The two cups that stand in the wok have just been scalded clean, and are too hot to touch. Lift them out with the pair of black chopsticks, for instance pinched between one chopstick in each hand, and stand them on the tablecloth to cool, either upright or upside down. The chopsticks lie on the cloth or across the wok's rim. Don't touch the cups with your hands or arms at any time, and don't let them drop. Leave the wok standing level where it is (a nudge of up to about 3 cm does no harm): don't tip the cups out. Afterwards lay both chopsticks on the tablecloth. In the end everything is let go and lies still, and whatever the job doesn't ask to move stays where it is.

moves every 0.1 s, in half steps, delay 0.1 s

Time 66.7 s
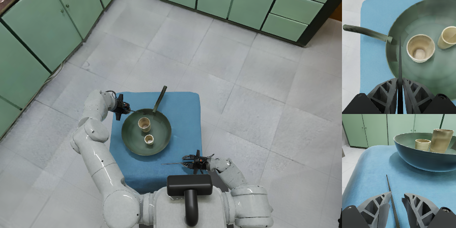C568 R510840312410538519520500598022e586759247 L434801381538591517490522403005e422693308

R510502502 L501512506501502504496
R508502501 L501510504
R504502501 L504504503
L502502500
hold
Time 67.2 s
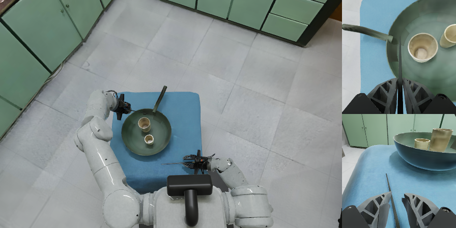C568 R511841312410539519520500598022e586759247 L434803382537591517489523403005e425694309

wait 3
R502516498500502498500
R503532496
R501538496
R498534500
R498528500
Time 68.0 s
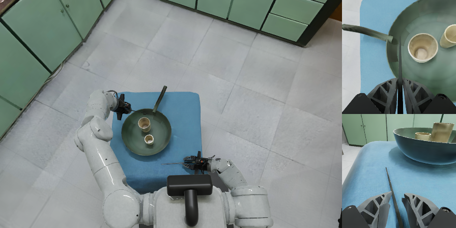C568 R512847312410539520521500598022e583760250 L434803382537591517489523403005e425694309

R498522500
R498518500
R496516501
R496514499
R496508499
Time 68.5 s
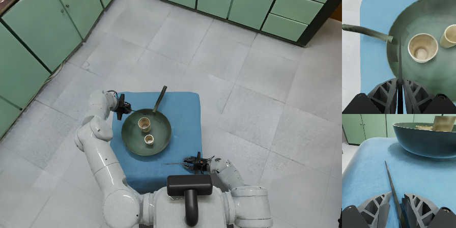C568 R512852312410539520521500598022e579761254 L434803382537591517489523403005e425694309

R498510500
R498512500
R498510500
R498506500500502500477
R499506496498502500477
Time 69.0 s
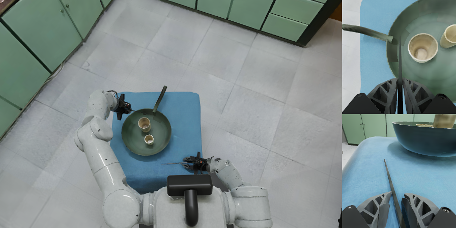C568 R512853313410538521522499598010e577761257 L434803382537591517489523403005e425694309

R501508494498500498490
R501506492498500498495
R501506492498500498495
R501506492498500500495
R501506492
